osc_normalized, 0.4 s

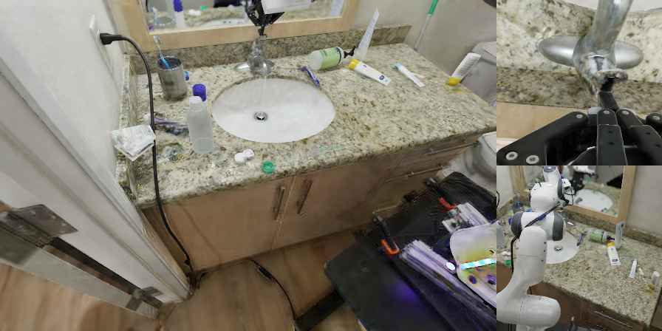R 842 86 151, 34 -6 -94, 18 98 0, 0. Camera 144 570 509, 51 -34 -79, -52 -86 3

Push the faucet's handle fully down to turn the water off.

[-0.047, 0.013, -0.104, 0.000, 0.000, 0.000, 1.00]
